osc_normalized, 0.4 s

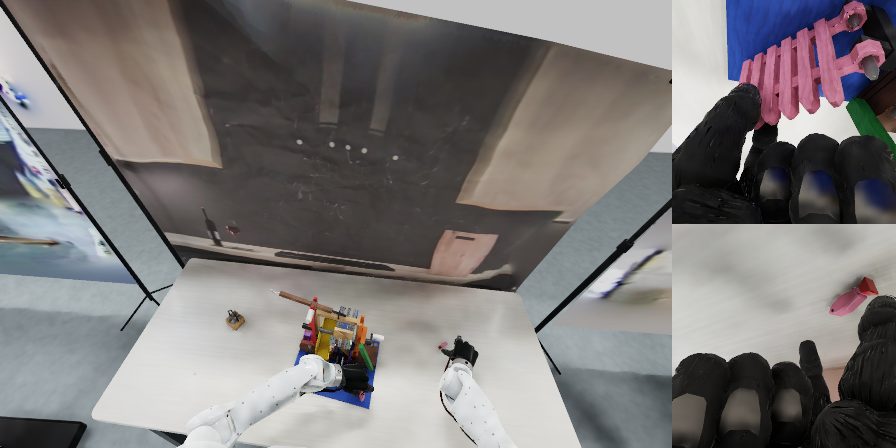R 502 -485 38, 55 35 -76, -54 84 -1, 49, tips -15 -111 187, -16 -175 187, -4 -125 121, 9 -127 111, 20 -126 101. L 314 -127 60, -46 -30 -83, 58 -81 -3, 8, tips 10 130 181, 2 158 179, 1 125 124, 13 124 111, 23 124 101. Camera -57 -39 1274, 71 3 -71, 5 -100 1

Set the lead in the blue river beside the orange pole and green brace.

[0.000, 0.000, 0.000, 0.000, 0.000, 0.000, -0.10, 0.000, 0.000, 0.000, 0.000, 0.000, 0.000, 0.000, 0.000, 0.000, 0.000, 0.000, 0.000, 0.000, 0.000, 0.000, 0.017, -0.022, 0.006, 0.001, 0.003, 0.095, 1.00, 0.000, 0.000, 0.000, 0.000, 0.000, 0.000, 0.000, 0.000, 0.000, 0.000, 0.000, 0.000, 0.000, 0.000, 0.000]
